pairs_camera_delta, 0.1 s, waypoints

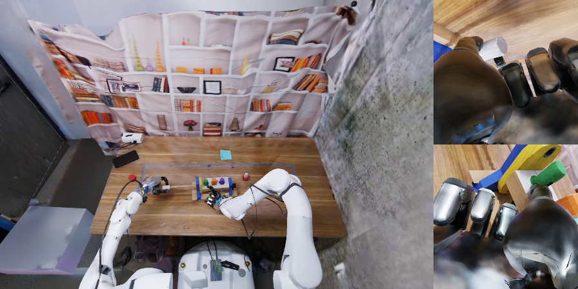R -50 265 1308, -45 -63 64, -1 -71 -70, 27, tips 43 -149 238, 44 -186 237, 36 -146 143, 59 -145 137, 72 -151 119. L -299 261 1309, 44 50 75, -18 -77 62, 19, tips -41 159 222, -42 192 222, -21 159 126, 2 160 127, 18 171 111. Camera 1289, 2 -62 -78

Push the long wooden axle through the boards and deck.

R: position x=+0 y=+0 z=+0 rotation rx=+0.3 ry=+0.0 rz=-0.1 grip=-27 thumb thumb_x=+0 thumb_y=+0 thumb_z=+0 index index_x=+0 index_y=+0 index_z=+0 middle middle_x=+0 middle_y=+0 middle_z=+0 | L: position x=+12 y=+0 z=+0 rotation rx=-0.2 ry=+0.9 rz=+0.4 grip=-19 thumb thumb_x=-1 thumb_y=-1 thumb_z=+1 index index_x=+0 index_y=-1 index_z=+0
